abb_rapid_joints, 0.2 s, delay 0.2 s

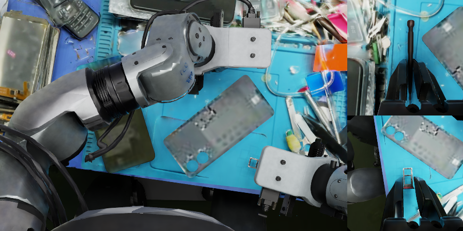R joints 24 -51 5 -47 -7 30 57, 96 -144 37, 12 50 -86, 96 -28 -4, 15. L joints -64 10 -58 13 -1 62 -51, 249 -81 15, -2 -43 -90, -100 2 1, 9. Camera 153 5 697, 2 -2 -100, 2 -100 2
T_ROB_R: MoveAbsJ [24.1,-50.7,4.9,-46.6,-7.0,30.2,56.7], vmax, fine, tool0;
T_ROB_R: g_MoveTo 15.0;
T_ROB_L: MoveAbsJ [-64.2,9.5,-58.3,13.0,-0.7,61.8,-50.7], vmax, fine, tool0;
T_ROB_L: g_MoveTo 8.9;

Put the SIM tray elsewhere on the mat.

T_ROB_R: MoveAbsJ [28.0,-49.4,5.3,-36.1,-8.8,14.1,52.5], vmax, fine, tool0;
T_ROB_R: g_MoveTo 8.7;
T_ROB_L: MoveAbsJ [-66.6,10.5,-58.1,7.9,-1.0,67.1,-52.7], vmax, fine, tool0;
T_ROB_L: g_MoveTo 32.1;
